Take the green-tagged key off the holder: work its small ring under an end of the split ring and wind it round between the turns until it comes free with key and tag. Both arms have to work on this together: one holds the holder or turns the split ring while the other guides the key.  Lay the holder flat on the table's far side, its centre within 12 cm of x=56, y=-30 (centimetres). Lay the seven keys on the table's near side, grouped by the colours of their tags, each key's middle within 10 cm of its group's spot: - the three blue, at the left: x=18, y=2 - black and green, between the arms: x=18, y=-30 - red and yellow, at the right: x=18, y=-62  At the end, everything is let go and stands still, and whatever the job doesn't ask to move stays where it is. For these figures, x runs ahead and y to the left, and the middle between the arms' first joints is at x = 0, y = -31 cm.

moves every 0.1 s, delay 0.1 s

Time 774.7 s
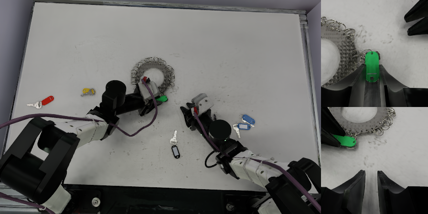C578 R525684290447532579583500556018 L505687296587536533539490408021

R499495503 L526456512514503490490
R500499502 L526456512514503490490
R500501502 L525456513514502490490
R500501502 L525455513514502489490
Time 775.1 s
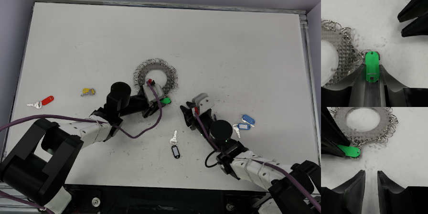C578 R524682290447530579583500556018 L508687295587537532537491408021

L525455513514502489490
L523455513513502489490
L521454515513502489490
R501502501 L519453516513502488490
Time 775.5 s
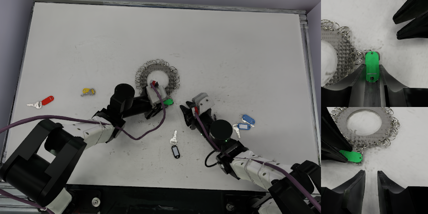C578 R524681291447530579583500556018 L510688294587537532537492408021

R501503500 L518454516513502488490
R501503500 L518454515513502488490
R501503500 L517454515513502488490
R501503500 L517456514514502489490
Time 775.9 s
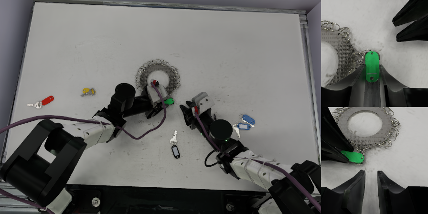C578 R524681291446530579583500556018 L511686295588536532537491408021

R501503499 L514461511513502490490
R501503499 L510468508511502492490
R501503499 L507473506509502494490
R501503499 L505477505508501495490
